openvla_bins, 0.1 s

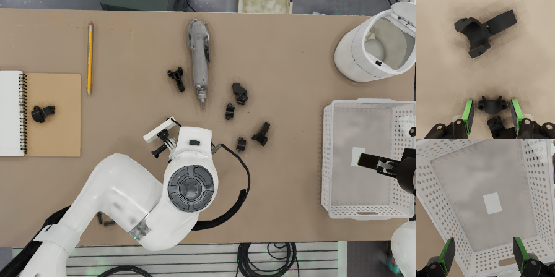R 385 63 702, -6 -5 100, 95 30 7, 83. L -44 58 794, -6 -5 100, 77 -63 1, 54. Camera 803, 6 5 -100

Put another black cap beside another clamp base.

128 128 128 128 128 128 255 128 128 124 128 128 128 179
